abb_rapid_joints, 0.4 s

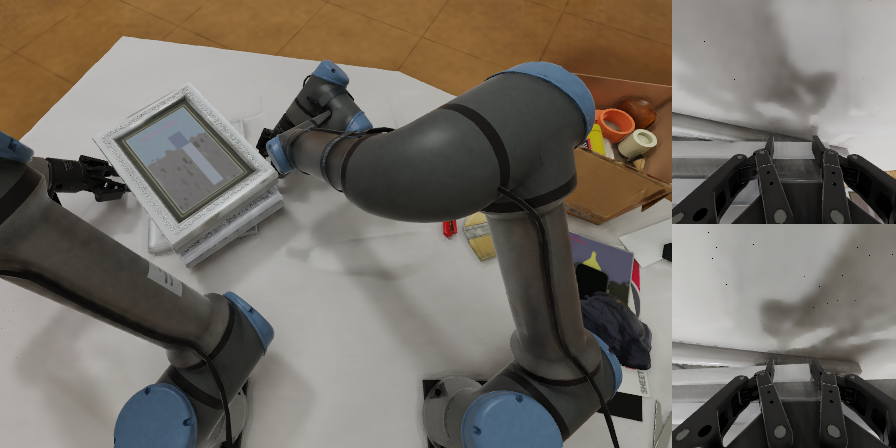R joints -55 -136 -85 -45 136 94, 555 203 32, -37 61 -70, -85 -52 0, 50. L joints -31 -119 -105 -62 53 -65, 521 544 35, 40 -51 -76, 78 62 -1, 51. Camera 79 -5 754, 42 1 -91, 2 -100 0
T_ROB_R: MoveAbsJ [-55.4,-136.2,-84.8,-45.3,135.5,94.0], vmax, fine, tool0;
T_ROB_R: g_MoveTo 50.1;
T_ROB_L: MoveAbsJ [-31.2,-119.3,-105.5,-62.1,53.2,-65.0], vmax, fine, tool0;
T_ROB_L: g_MoveTo 51.0;

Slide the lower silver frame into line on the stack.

T_ROB_R: MoveAbsJ [-55.1,-135.8,-87.0,-40.6,135.4,98.3], vmax, fine, tool0;
T_ROB_L: MoveAbsJ [-32.4,-120.6,-102.8,-64.1,53.3,-63.4], vmax, fine, tool0;
T_ROB_L: g_MoveTo 50.5;
